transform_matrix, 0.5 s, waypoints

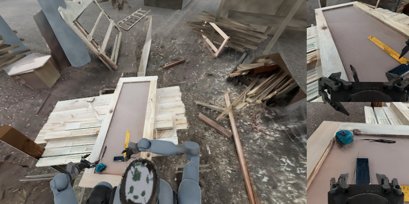R 334 249 55, -11 69 -72, 99 11 -5, 66. L 305 448 119, 75 -33 -57, -39 -92 3, 103. Camera -73 -46 1265, 66 4 -75, 6 -100 0
right matrix: -0.043 0.993 -0.111 0.334 0.720 0.108 0.686 0.249 0.693 -0.051 -0.719 0.055; gripper: 0.066
left matrix: 0.530 -0.386 0.755 0.305 -0.198 -0.922 -0.332 0.448 0.825 0.026 -0.565 0.119; gripper: 0.103

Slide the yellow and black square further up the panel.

right matrix: -0.042 0.993 -0.113 0.333 0.720 0.108 0.685 0.257 0.692 -0.053 -0.720 0.029; gripper: 0.049
